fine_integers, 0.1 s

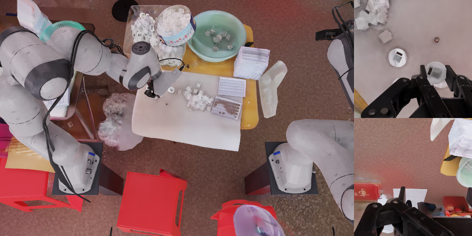R 352 -524 396, 48 2 -88, -3 100 1, 87. L 303 110 57, -5 -13 -99, -75 66 -5, 32. Camera -265 11 1217, 36 2 -93, 0 -100 -2
35227,-52443,39592,-338,26371,238,8710,30259,10961,5658,12554,-27710,1491,3233

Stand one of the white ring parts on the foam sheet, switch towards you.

35227,-52445,39594,-337,26371,238,8709,28980,12755,6291,8901,-29338,925,42
